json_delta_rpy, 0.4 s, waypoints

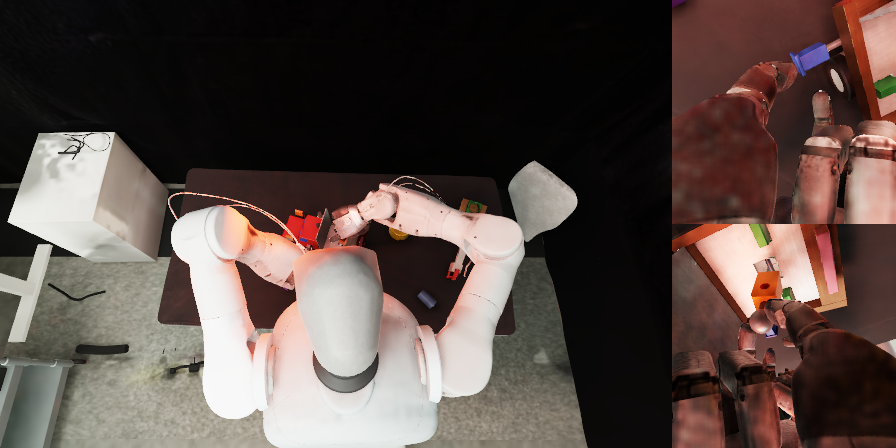R 406 -21 137, 16 13 -98, 4 -99 -12, 17, tips -49 -80 194, -48 -106 196, -28 -77 96, -8 -81 90, 9 -89 81. L 317 44 80, 50 13 -86, 8 -99 -10, 24, tips -51 76 194, -50 109 194, -29 79 95, -10 81 92, 9 88 82. Camera -14 21 1248, 38 -2 -92, -5 -100 0

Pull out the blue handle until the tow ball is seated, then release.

{"right": {"position": {"x": 4.4, "y": -0.6, "z": -1.2}, "rotation": {"roll": 0.4, "pitch": -0.6, "yaw": 14.8}, "grip": 0.00, "thumb": {"thumb_x": 0.0, "thumb_y": 0.1, "thumb_z": 0.0}}, "left": {"position": {"x": 0.1, "y": -0.1, "z": 0.0}, "rotation": {"roll": 0.0, "pitch": 0.0, "yaw": 0.1}, "grip": 0.27, "thumb": {"thumb_x": 0.3, "thumb_y": 0.6, "thumb_z": -0.2}, "index": {"index_x": 0.1, "index_y": -0.2, "index_z": -0.1}}}
